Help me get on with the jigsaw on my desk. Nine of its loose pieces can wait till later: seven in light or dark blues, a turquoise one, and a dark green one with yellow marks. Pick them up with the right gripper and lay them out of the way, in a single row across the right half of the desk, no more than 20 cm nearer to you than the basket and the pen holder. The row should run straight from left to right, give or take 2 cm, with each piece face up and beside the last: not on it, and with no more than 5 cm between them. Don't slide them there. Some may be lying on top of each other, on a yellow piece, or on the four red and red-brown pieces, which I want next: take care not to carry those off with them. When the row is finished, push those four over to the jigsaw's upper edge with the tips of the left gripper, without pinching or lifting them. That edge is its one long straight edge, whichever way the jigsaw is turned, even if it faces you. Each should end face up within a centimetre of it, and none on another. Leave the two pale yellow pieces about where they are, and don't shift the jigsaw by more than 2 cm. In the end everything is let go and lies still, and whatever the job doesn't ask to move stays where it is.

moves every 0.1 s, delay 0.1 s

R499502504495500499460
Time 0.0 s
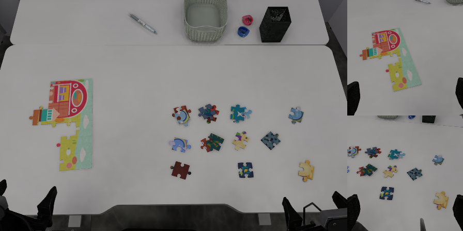C564 R573657277492553585599497511100 L425655281509553584599501489100

R499505508490500499460
R498509516481500497471
R497511521475500496491
R496514530469500496500
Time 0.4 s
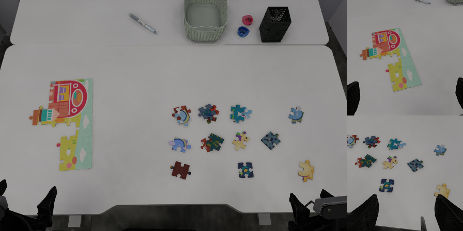C564 R573660280493565576599497511058 L425655281509553584599501489100

R495517537466499496500
R493521545466499496500
R492524550468499495500
R484528556472492493500
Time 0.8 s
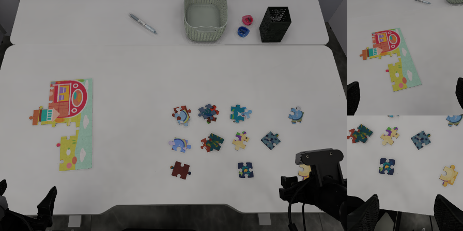C564 R571666291495590544599499514057 L425655281509553584599501489100

R476532561475485492500
R461535560481474492500
R449536556486466493500
R436536546491460494500
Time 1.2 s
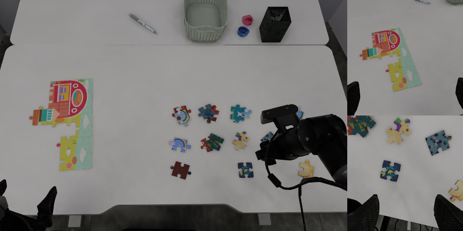C564 R562677310497599514595498532057 L425655281509553584599501489100

R429534538494458495500
R424534527496457496500
R422534521498457497500
R422535513499459498500
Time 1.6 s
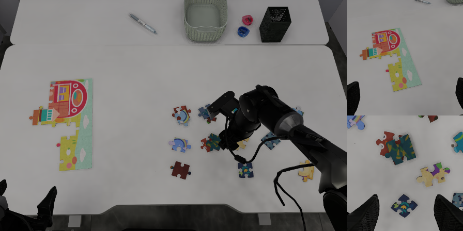C564 R542687322497600505575499567057 L425655281509553584599501489100

R423536508500461498500
R433533506501467498500
R443530507502471498500
R463525506502480498500
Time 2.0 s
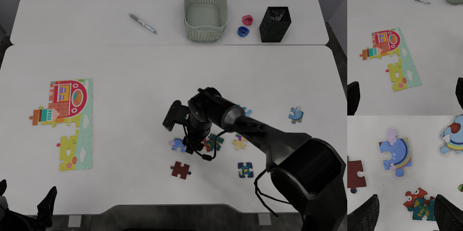C564 R517699326498600502539499592057 L425655281509553584599501489100

R479521504500488498500
R492515500499496498500
R498510497498500499500
R500505497
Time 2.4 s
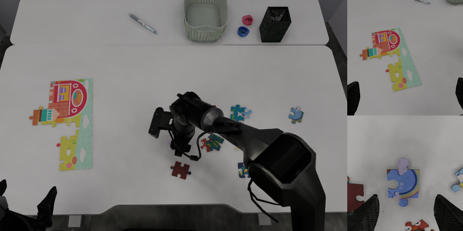C564 R508707327499600502523498597057 L425655281509553584599501489100

R500503498
R500503498
R501503498
R501503498
R501503498
R501503498
R501503498
R501503498
R501503498
R500502499
hold
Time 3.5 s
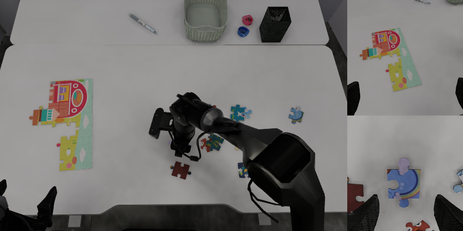C564 R508708326499600501523499597057 L425655281509553584599501489100

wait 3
R499504499
R498506499
R498508499
R499506499
R499507498
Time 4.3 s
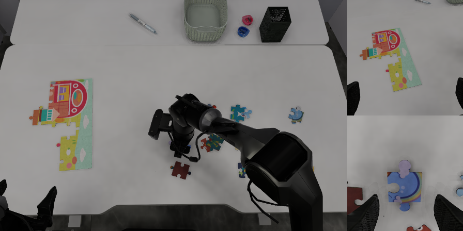C564 R507709326499600501523499597057 L425655281509553584599501489100

R499507498499500500500
R498509497
R499507498
R499507499
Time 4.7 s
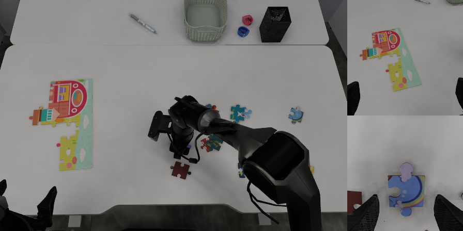C564 R507711326499600500523500597057 L425655281509553584599501489100

R500507499
R500509499
R500510499
R500510499
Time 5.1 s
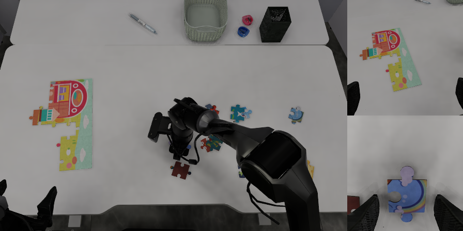C564 R507714326499600500523500597057 L425655281509553584599501489100

R500507499
R500507499
R500500500
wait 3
R500501500500500500479
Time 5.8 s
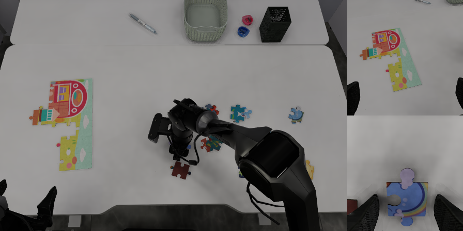C564 R507715326499600500523500597057 L425655281509553584599501489100

R500501500500500500479
R500501500500500500489
hold
hold
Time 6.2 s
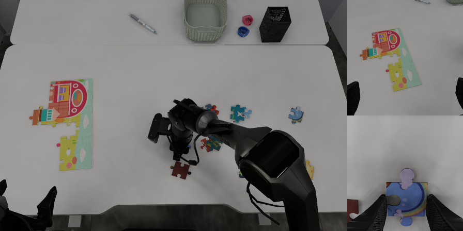C564 R507715326499600500523500597041 L425655281509553584599501489100

hold
R501501501500500500506
R500501500
R500501500
hold
R500488503501500500490
R499475506502500501490
R501462524507509501490
R502452541511518502490
R502460563516530503490
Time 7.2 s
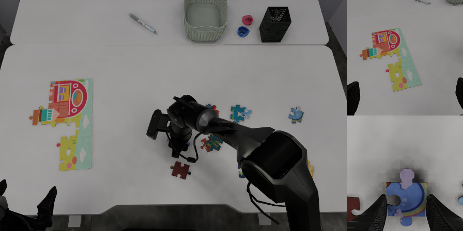C564 R506710329498600503527497596040 L425655281509553584599501489100

R504471577519538505490
R504481583520543508490
R505488584520544510490
R504490585520543513490
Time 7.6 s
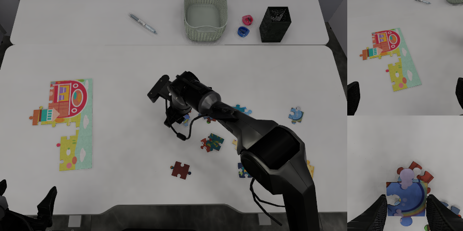C564 R506702348498598520558484580040 L425655281509553584599501489100

R503491586521542516490
R503494585521541519490
R503497584521540521490
R503504573519534520490
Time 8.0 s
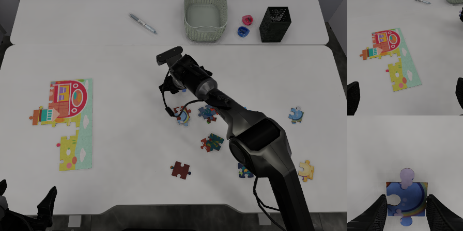C564 R507702378499590544593484534040 L425655281509553584599501489100

R504510563517528518490
R504513543512518512507
R504513528508511507500
R504513514504505502500
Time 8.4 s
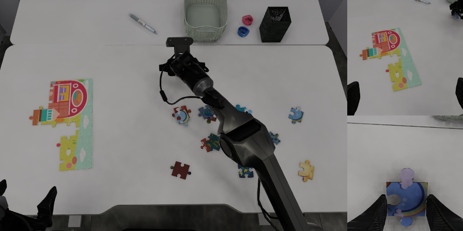C564 R507708395499582558600498504040 L425655281509553584599501489100

R504514507503502500500
R502515500500501500500
R498516496
R500513494497500500514
